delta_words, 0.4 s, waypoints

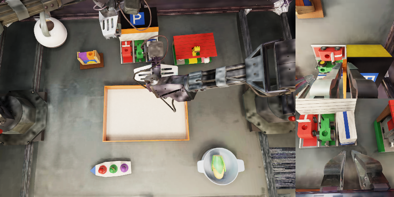R 15 695 292, -4 74 67, 100 0 7, 14. L -119 642 408, 26 97 2, -7 0 100, 8. Camera 725, -2 98 22, 100 2 0

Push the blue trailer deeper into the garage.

R tipaway 0 close 1 L right 1 up 29 away 2 tipaway 0 close 8
